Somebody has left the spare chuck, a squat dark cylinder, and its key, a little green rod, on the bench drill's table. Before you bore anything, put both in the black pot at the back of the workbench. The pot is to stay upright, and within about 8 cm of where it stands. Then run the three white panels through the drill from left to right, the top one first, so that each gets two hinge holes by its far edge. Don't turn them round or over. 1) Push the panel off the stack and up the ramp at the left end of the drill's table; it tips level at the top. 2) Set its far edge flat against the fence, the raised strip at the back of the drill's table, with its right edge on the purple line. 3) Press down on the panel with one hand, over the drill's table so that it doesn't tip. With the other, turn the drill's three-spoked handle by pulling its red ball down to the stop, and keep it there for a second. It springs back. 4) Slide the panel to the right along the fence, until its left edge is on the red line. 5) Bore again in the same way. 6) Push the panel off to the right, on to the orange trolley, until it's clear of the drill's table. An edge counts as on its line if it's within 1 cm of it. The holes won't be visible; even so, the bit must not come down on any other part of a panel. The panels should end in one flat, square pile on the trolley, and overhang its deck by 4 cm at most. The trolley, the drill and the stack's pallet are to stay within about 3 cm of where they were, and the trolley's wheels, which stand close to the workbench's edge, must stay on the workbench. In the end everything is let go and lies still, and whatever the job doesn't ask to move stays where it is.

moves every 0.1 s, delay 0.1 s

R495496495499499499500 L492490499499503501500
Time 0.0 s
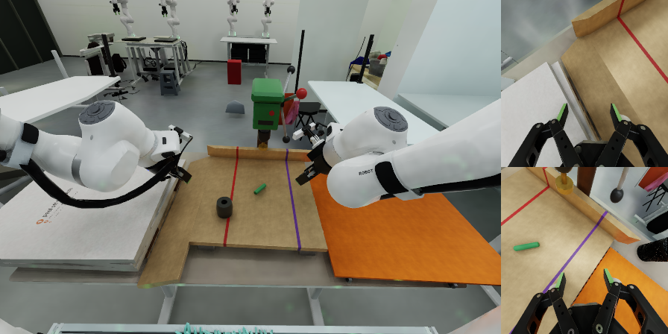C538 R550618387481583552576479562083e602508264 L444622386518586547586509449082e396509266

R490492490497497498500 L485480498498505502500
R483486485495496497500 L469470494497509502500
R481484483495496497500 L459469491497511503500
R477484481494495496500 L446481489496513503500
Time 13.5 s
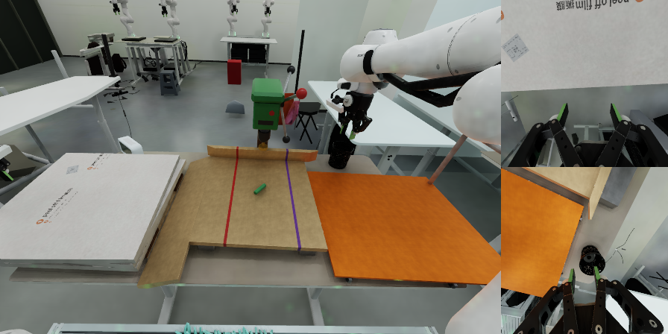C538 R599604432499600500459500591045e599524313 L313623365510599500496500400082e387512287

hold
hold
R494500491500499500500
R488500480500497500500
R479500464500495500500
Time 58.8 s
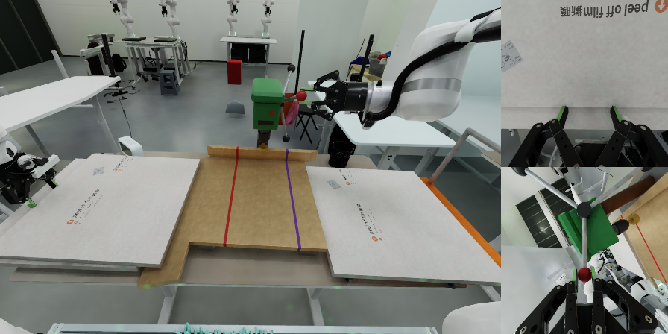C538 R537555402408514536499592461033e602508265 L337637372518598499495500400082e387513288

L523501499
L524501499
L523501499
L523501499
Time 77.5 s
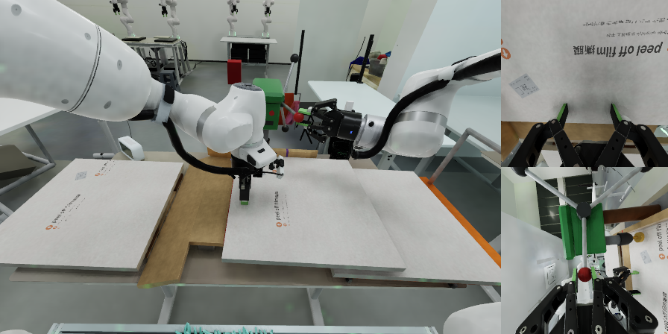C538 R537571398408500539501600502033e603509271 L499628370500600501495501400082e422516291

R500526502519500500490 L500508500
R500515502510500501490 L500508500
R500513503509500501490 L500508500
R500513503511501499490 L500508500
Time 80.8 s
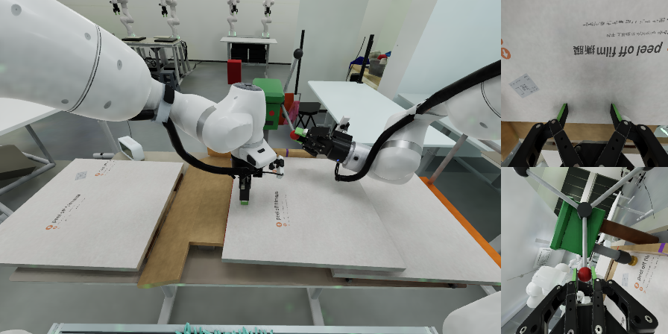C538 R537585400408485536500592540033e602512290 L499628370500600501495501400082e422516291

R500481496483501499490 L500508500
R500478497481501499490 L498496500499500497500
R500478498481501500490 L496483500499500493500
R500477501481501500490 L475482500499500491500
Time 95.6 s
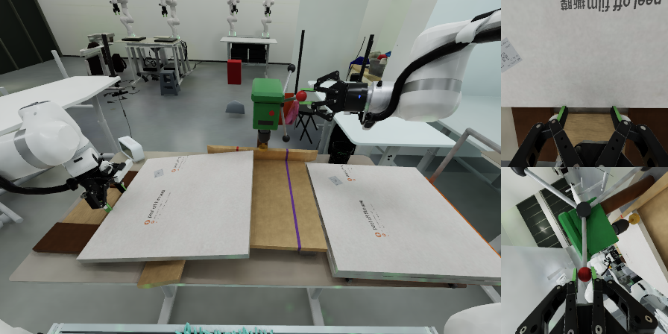C538 R537555402408514536498592461033e603508265 L394641372525597499495500400082e390510276

R500501502 L534500502
R500501502 L530498501
R500501502 L526496501
R500501502 L520492501
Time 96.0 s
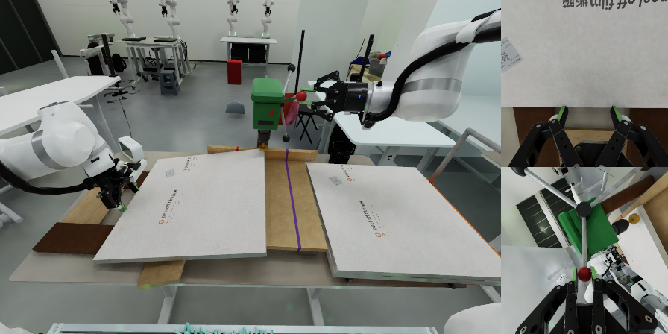C538 R537555402408514536498592461033e603508265 L405641373525597499495500400082e391510276

R500501502 L517488501
R500501502 L515486500
R500501502 L515486500
R500501502 L515488500
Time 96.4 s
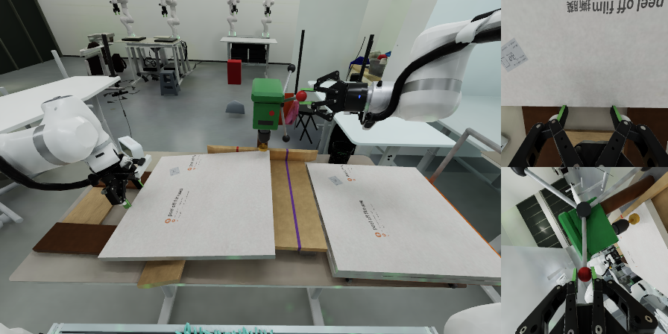C538 R537555402408514536498592461033e603508265 L409637373525597499495500400082e390510273

R500501502 L515488500
R500501502 L517489500
R500501502 L519491499
R500501502 L524496499
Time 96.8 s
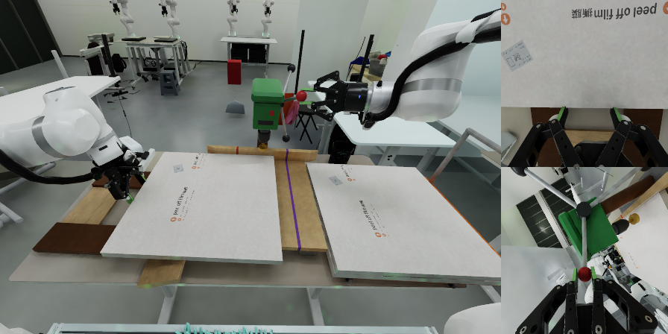C538 R537555402408514536498592461033e603508265 L413632374525597499496500400082e390509271

R500501502 L527498500
R500501502 L528499501
R500501502 L527500502
R500501502 L517494502500500501500
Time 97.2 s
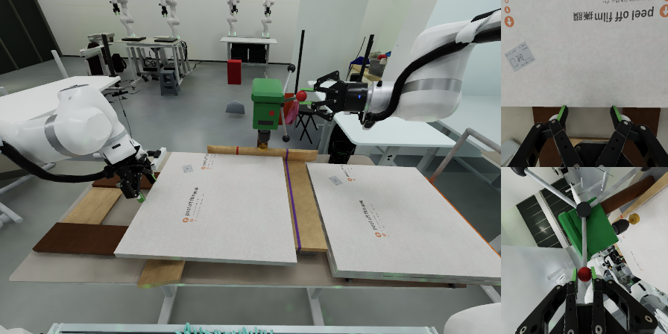C538 R537555402408514536498592461033e603508265 L422631373525597499495500400082e391509271

R500501502 L510486501500500502500
R500501502 L514478499500500505500
R500501502 L521476497500500506500
R500501502 L540485498499499508500
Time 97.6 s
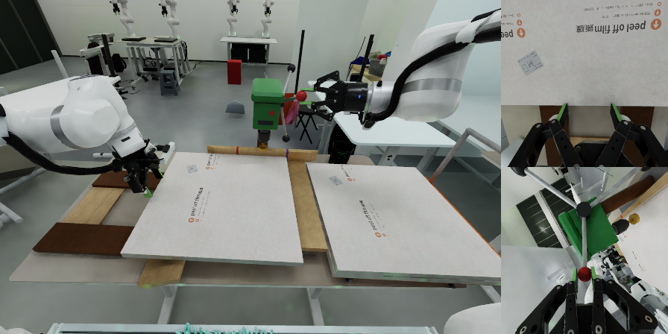C538 R537555402408514536498592461033e603508265 L428624374521598500495501400082e392509269

R500501502 L554493498499499508500e519499511
R500501502 L567499499500500509500
R500501502 L568500499500500509500
R500501502 L561502499500500508500
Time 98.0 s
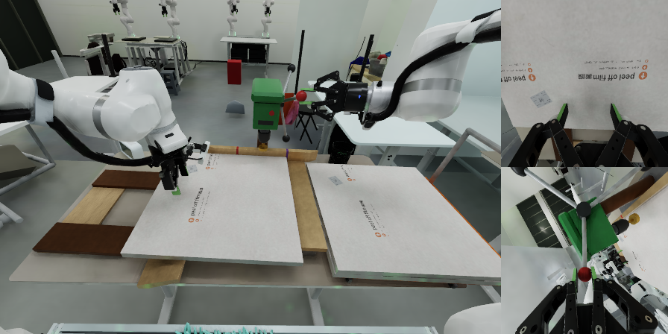C538 R537555402408514536498592461033e603508265 L452621372509600500495501400082e399509273

R500501502 L557503500499500507500
R500501502 L538510501499499505500
R500501502 L522515501499499503500
R500501502 L506515501
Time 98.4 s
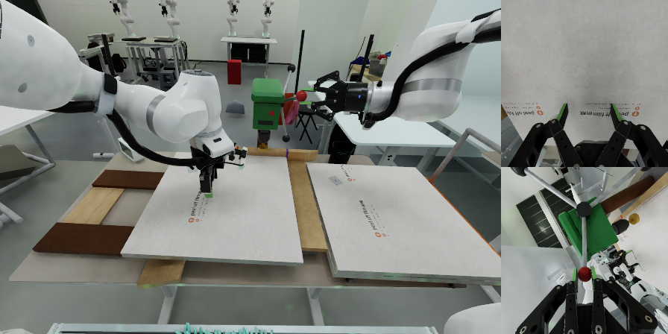C538 R537555402408514536498592461033e603508265 L473623371500600500495500400082e408511282

R500501502 L503511500
R500501502 L501507500
R500501502 L501506500
R500501502 L501506500
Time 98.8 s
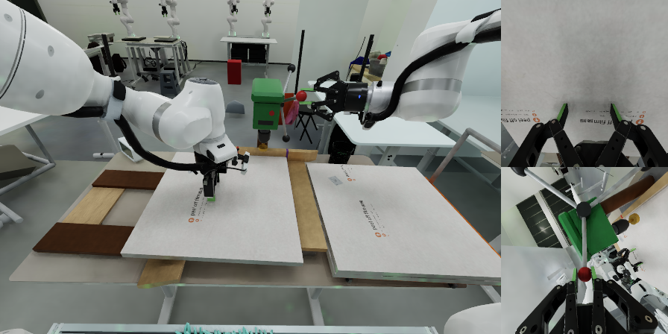C538 R537555402408514536498592461033e603508265 L474626371500600500496500400082e409512284

R500501502 L500506500
R500501502 L500509500
R500501502 L500510500
R500501502 L501508500
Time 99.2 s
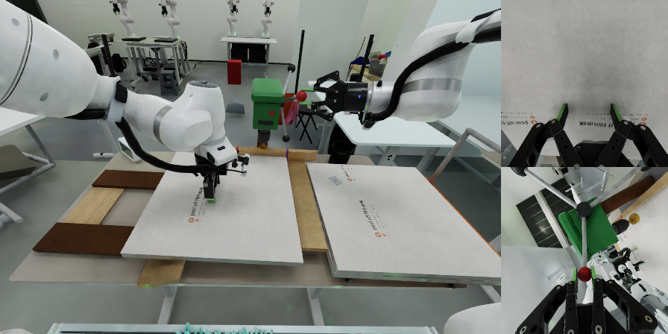C538 R537555402408514536498592461033e603508265 L474628371500600500496500400082e410512285

R500501502 L501507500
R500501502 L501507500
R500501502 L501507500
R500501502 L500507500
R500501502 L501507500
R500501502 L501507500
R500501502 L500507500
R500505500503501500490 L501507500
R500509498507501500490 L501507500
R500517496513501500490 L500507500
R500521494516501500490 L501507500
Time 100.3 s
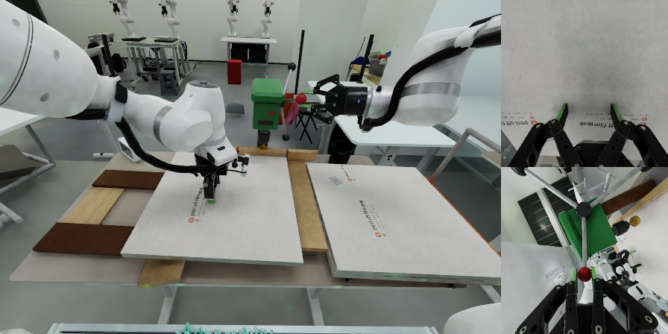C538 R537558401408512537499595468033e603508265 L474628371500600500496500400082e410512285

R500525495518501500490 L501507500
R500525496518501500490 L501507500
R500526498519500500490 L500507500
R500526499519500500490 L501507500
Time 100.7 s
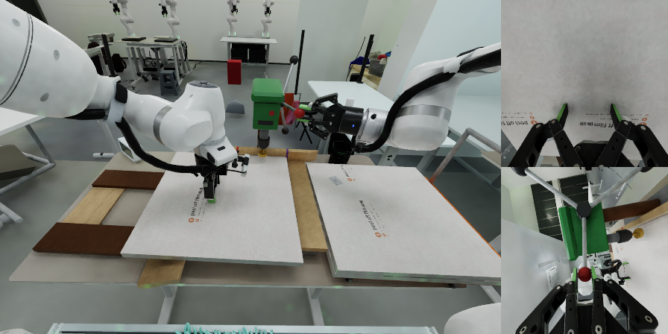C538 R537568398408503539501600495033e603508269 L474628371500600500496500400082e410512285

R500526501519500500490 L501507500
R500526502518501501490 L501507500
R500515502510501501490 L501507500
R500513503509501501490 L501507500
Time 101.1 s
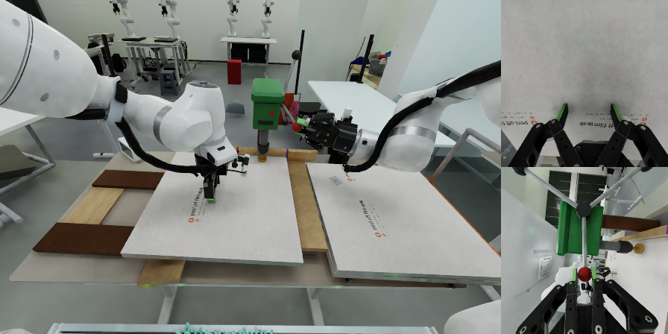C538 R537578398408493538501598521033e602509279 L474628371500600500496500400082e410512285

R500513503510501499490 L501507500
R500514504510500500490 L501507500
R500512504507500501490 L501507500
R500510503505500500490 L501507500
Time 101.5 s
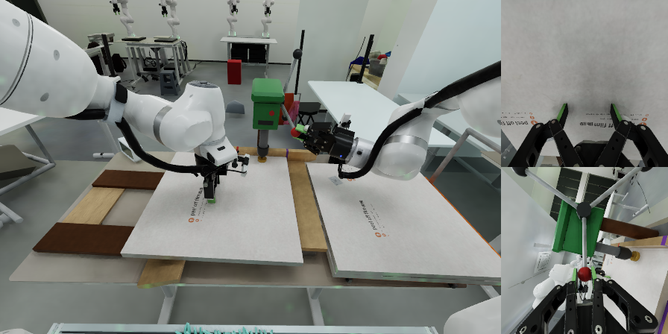C538 R537583399408488537502594534033e602511286 L474628371500600500496500400082e410512285

R500510503504500500490 L501507500
R500509503504500500490 L500507500
R500507503 L501507500
R500508503501500500490 L501507500
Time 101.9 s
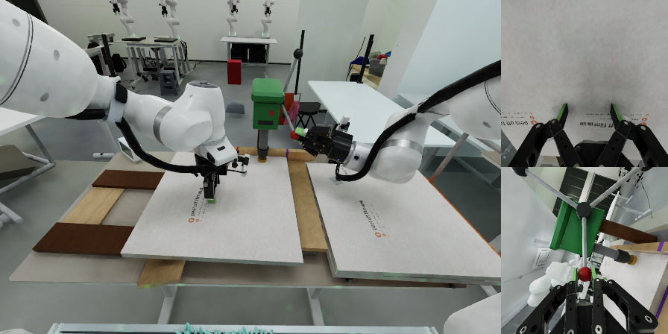C538 R537585400408485536501591541033e602512291 L474628371500600500496500400082e410512285

R500509503501501499490 L501507500
R500511504 L501507500
R500512504 L501507500
R500512504 L500507500
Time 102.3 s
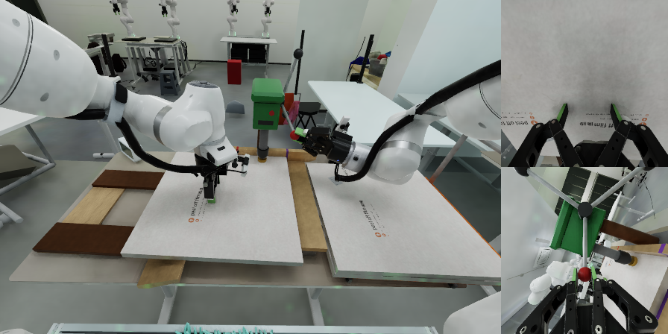C538 R537585400408484535500590543033e602513292 L474628371500600500496500400082e410512285

R500512504 L500507500
R500512504 L501507500
R500512504 L501507500
R500512504 L501507500
R500512504 L501507500
R500512504 L501507500
R500512504 L500507500
R500512504 L501507500
R500512504 L501507500
R500512504 L501507500
R500512504 L500507500
R500512504 L500507500
R500512504 L501507500
R500510503 L501507500
R500507502 L501507500
R500501500495501498490 L501507500
R500494498491501498490 L501507500
R500485496486501499490 L501507500
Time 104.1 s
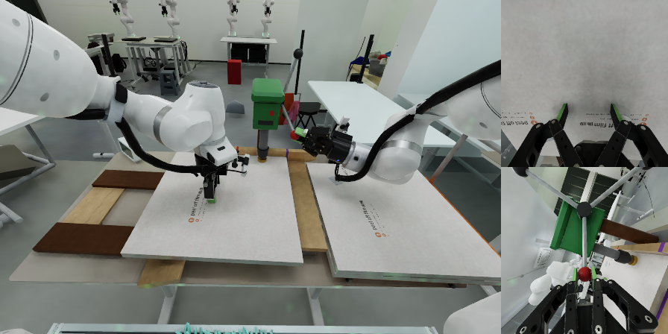C538 R537585400408485536500592539033e602512290 L474628371500600500496500400082e410512285

R500481496484501499490 L501507500
R500478497482501500490 L498495500
R500477499481501500490 L496482500
R500476501481501500490 L476478501
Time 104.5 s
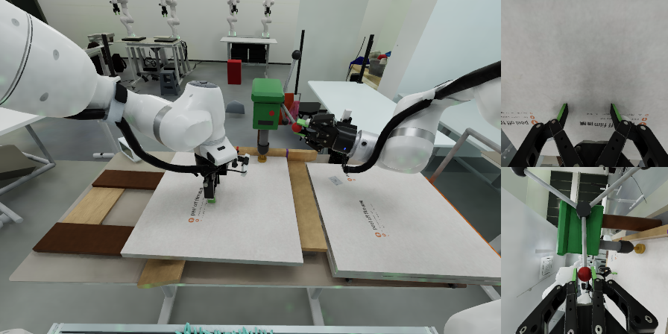C538 R537576398408494538500599517033e603509278 L474627372500600500496500400082e409512284

R500475502481501500490 L457483500
R500476505481501500490 L440498501
R500477506482501500490 L437503501
R500479508483501500490 L435503501
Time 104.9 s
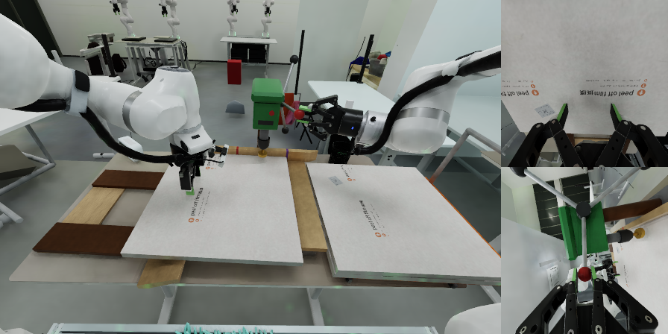C538 R537566399408503539499599489033e603508268 L455621373500600500496500400082e402510276

R500481509484500500490 L434502501
R500484509486500500490 L438502501
R500487509488501499490 L442502501
R500491508492501499490 L461511501
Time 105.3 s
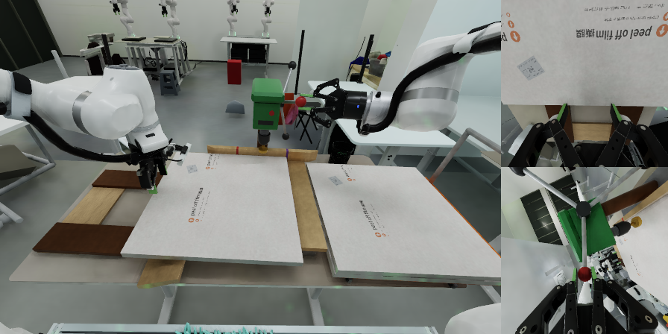C538 R537558401408511537498595468033e604508265 L428621374500600500496500400082e395509269

R500493507494501499490 L478519500
R500498505497501500490 L496524500
R500500504 L501524501
R500501503 L508515501
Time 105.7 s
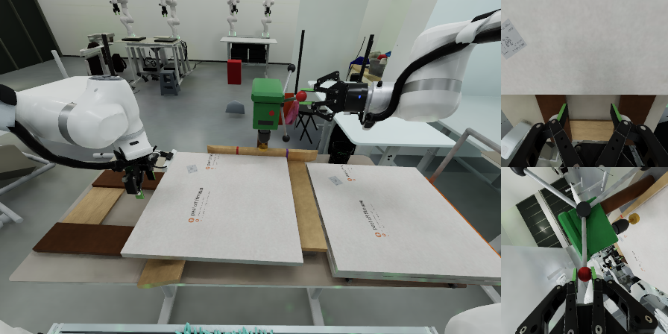C538 R537555402408514536498592461033e604508265 L419628374500600500496500400082e394509270

R500501503 L513508500
R500501503 L516502499
R500501503 L514501499
R500501503 L514502500
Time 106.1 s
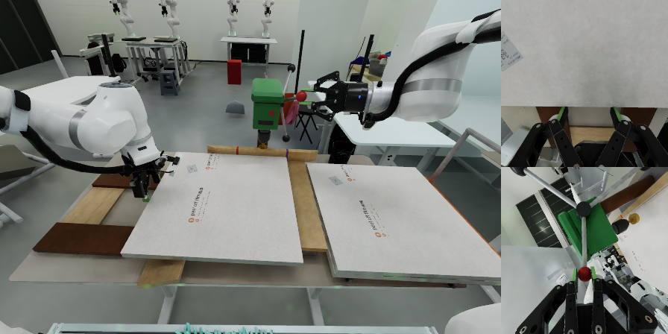C538 R537555402408514536498592461033e604508265 L424631374500600500495500400082e396509272

R500501503 L516501500
R500501503 L524501500
R500501503 L529501499
R500501503 L532502499
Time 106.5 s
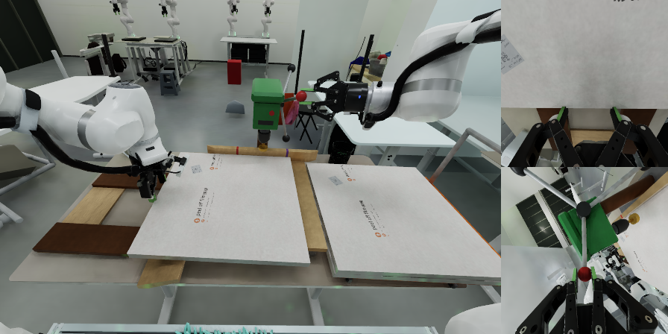C538 R537555402408514536498592461033e604508265 L429631373499600500495500400082e397509274

R500501503 L532502499
R500501503 L532502500
R500501503 L531501500
R500501503 L532501499
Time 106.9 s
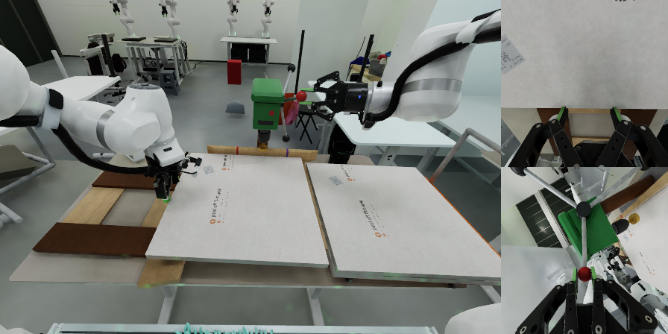C538 R537555402408514536498592461033e604508265 L440631373499600500495500400082e400510276

R500501503 L532501499
R500501503 L532502499
R500501503 L531502500
R500501503 L531501500
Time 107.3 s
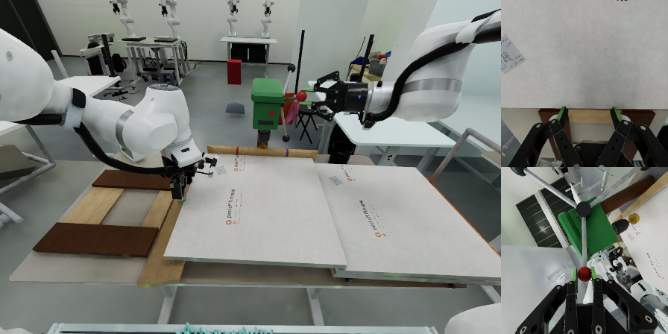C538 R537555402408514536498592461033e604508265 L452631373499600500495500400082e403510279

R500501503 L532501500
R500501503 L532502500
R500501503 L532502500
R500501503 L532502500
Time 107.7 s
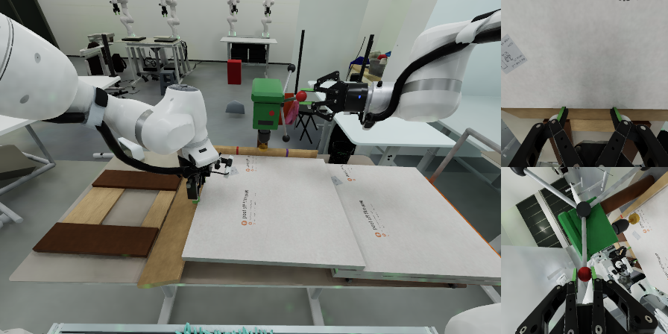C538 R537555402408514536498592461033e604508265 L463631373499600500495500400082e407511283

R500501503 L532501500
R500501503 L532500501
R500501503 L531501501
R500501503 L531501501
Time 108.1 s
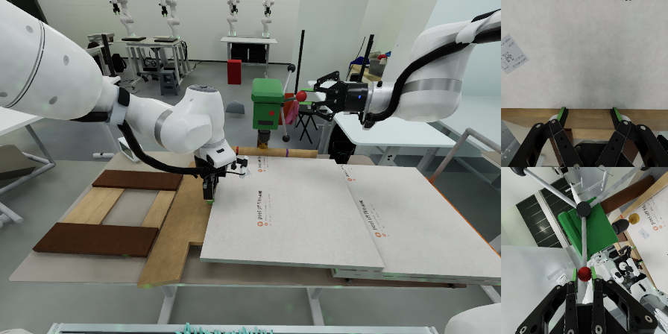C538 R537555402408514536498592461033e604508265 L474631373499600500495500400082e411513287

R500501503 L531501500
R500501503 L525501500
R500501503 L520501501
R500501503 L512497501
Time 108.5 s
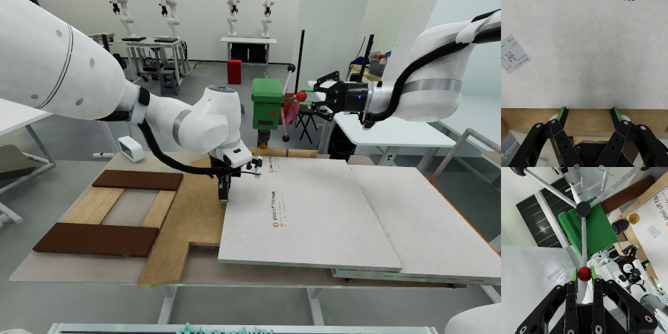C538 R537555402408514536498592461033e604508265 L484631373500600500496500400082e415514290

R500501503 L508492500
R500501503 L509480498
R500501503 L511471496
R500501503 L525481492
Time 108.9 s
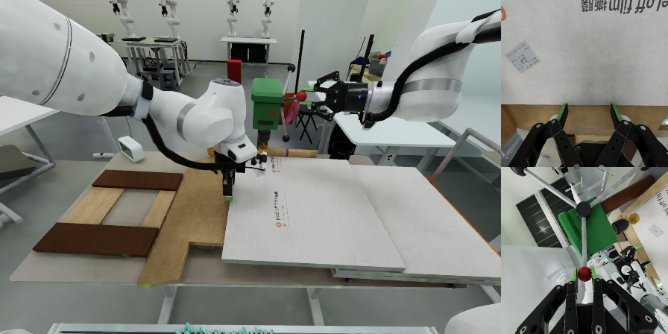C538 R537555402408514536498592461033e604508265 L487625373500600501496501400082e416515290

R500501503 L536498491
R500501503 L531515493
R500501503 L514518499
R500501503 L499512502
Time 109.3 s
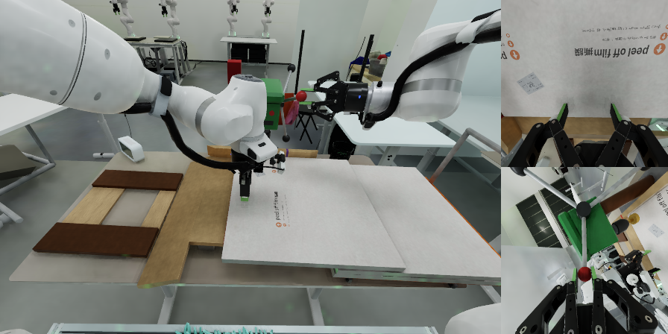C538 R537555402408514536498592461033e604508265 L499624370500600500496500400082e419516292

R500501503 L500507500
R500501503 L501505499
R500501503 L501506500
R500501503 L500507501
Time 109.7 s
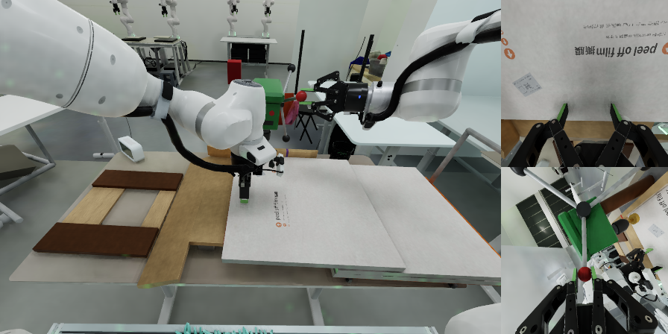C538 R537555402408514536498592461033e604508265 L499627370500600500496500400082e420516292

R500501503 L500507501
R500501503 L500508500
R500501503 L500510500
R500501503 L500508500
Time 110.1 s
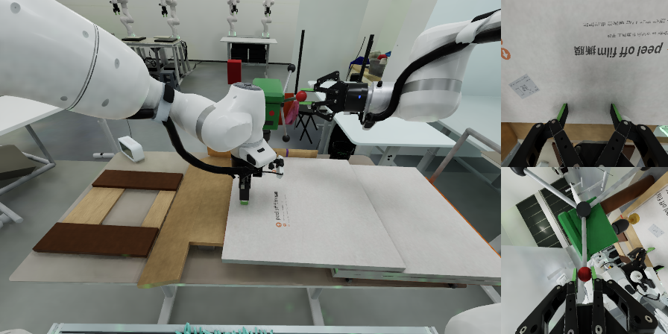C538 R537555402408514536498592461033e604508265 L499628370500600500496500400082e420517293

R500501503 L500508500
R500501503 L500508500
R500501503 L500508500
R500501503 L500508500
R500501503 L500508500
R500501503 L500508500
R500501503 L500508500
R500505501503501500490 L500508500
R500509499507501500490 L500508500
R500517496513501500490 L500508500
R500521495516501500490 L500508500
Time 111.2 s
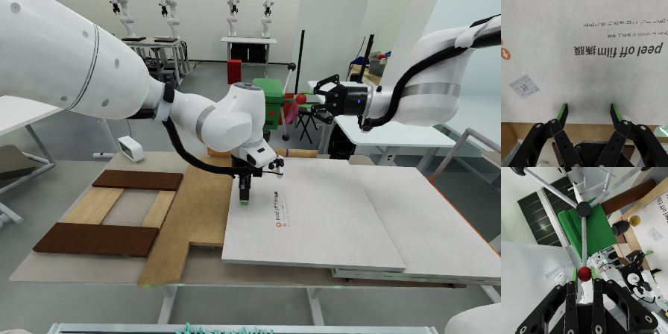C538 R537558401408512537499595468033e604508265 L499628370500600500496500400082e420517293

R500525495518501500490 L500508500
R500525496519501500490 L500508500
R500526498519501500490 L500508500
R500526500519501500490 L500508500
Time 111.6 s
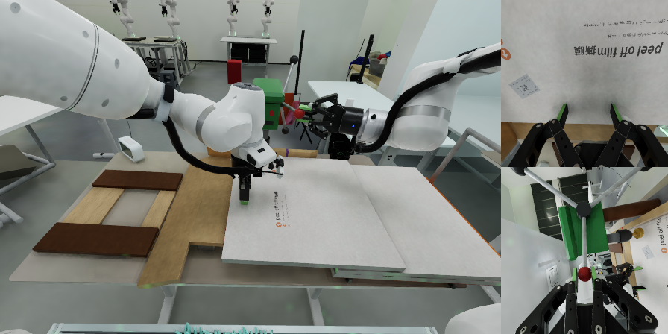C538 R537568398408503539501600495033e603508269 L499628370500600500496500400082e420517293

R500526502518501500490 L500508500
R500526503518501500490 L500508500
R500515503510500501490 L500508500
R500513503509500501490 L500508500
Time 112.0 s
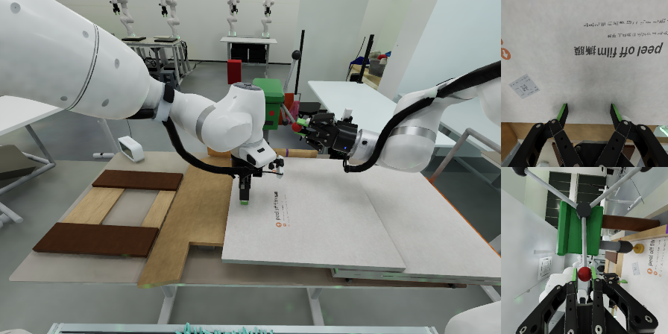C538 R537578398408493539501598521033e603509279 L499628370500600500496500400082e420517293

R500513504510501499490 L500508500
R500514504510501500490 L500508500
R500511504507500500490 L500508500
R500510503505500500490 L500508500
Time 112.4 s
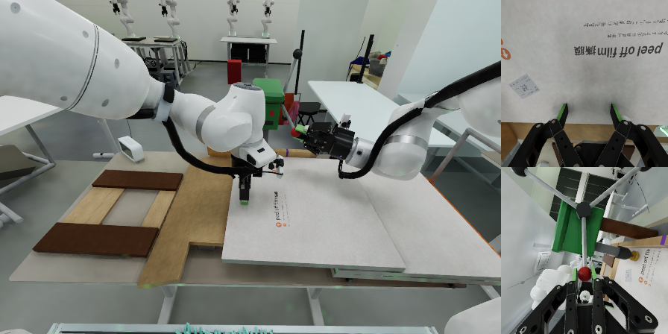C538 R537583399408489537502594534033e602511286 L499628370500600500496500400082e420517293

R500509503505500500490 L500508500
R500509503504500500490 L500508500
R500507503 L500508500
R500507503501500501490 L500508500
